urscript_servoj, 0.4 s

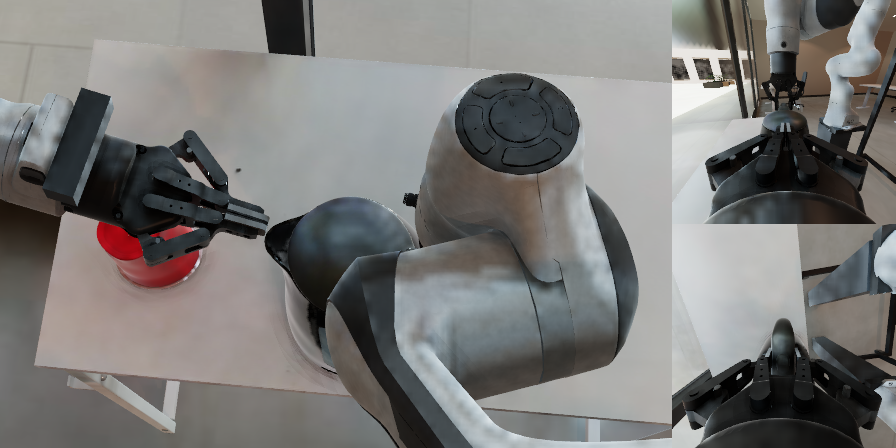R joints 6 -18 19 -153 8 136 72, 363 -87 206, 0 0 -100, -99 15 0, 31. L joints 13 14 -1 -138 -66 86 109, 393 97 227, -18 -97 -14, -98 18 0, 1. Camera 133 -3 1019, 32 3 -95, 8 -100 0
servoj([0.1115, -0.3173, 0.3250, -2.6744, 0.1373, 2.3662, 1.2617]) # right
rq_move(161) # right
servoj([0.2314, 0.2388, -0.0088, -2.4089, -1.1492, 1.5093, 1.9070]) # left
rq_move(251) # left

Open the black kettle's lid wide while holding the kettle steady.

rq_move(183) # right
servoj([0.2187, 0.2504, -0.0196, -2.4441, -1.1929, 1.5531, 1.9334]) # left
rq_move(254) # left
